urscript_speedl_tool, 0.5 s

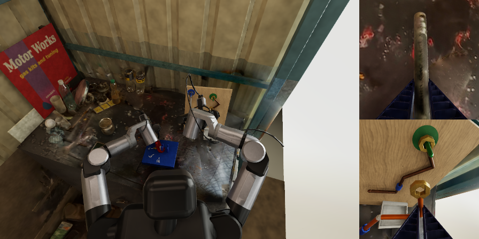R 188 802 685, 42 56 72, 86 -50 -11, 7. L -172 997 719, -6 76 64, 89 -26 38, 22. Camera 1040, 0 78 63, 100 0 0

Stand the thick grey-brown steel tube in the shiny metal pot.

speedl(in_tool([0.036, 0.046, 0.012, -0.04, 0.42, -0.51]), a=5) # right
rq_move(255) # right
speedl(in_tool([0.000, 0.000, 0.000, 0.00, 0.00, 0.00]), a=5) # left
rq_move(255) # left
